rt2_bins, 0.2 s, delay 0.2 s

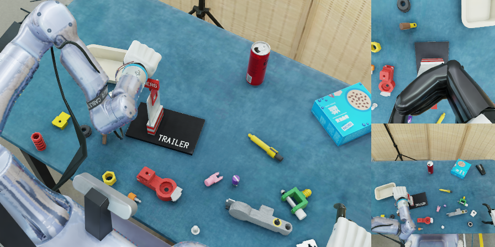R 332 -358 180, 31 67 -67, 91 -1 41, 106, tips -32 66 137, -40 157 139, -31 76 72, -48 78 65, -63 79 55. L 434 207 199, 2 2 -100, 97 24 2, 9, tips 7 97 106, 30 107 135, 28 79 84, 44 75 72, 59 76 62. Camera -125 -304 1135, 46 31 -83, 55 -83 0

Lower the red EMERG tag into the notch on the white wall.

0 128 128 128 128 128 128 0 128 128 128 128 128 128 128 128 128 128 128 128 128 128 128 129 128 125 128 128 128 255 128 128 128 128 128 128 128 128 128 128 128 128 128 128 128
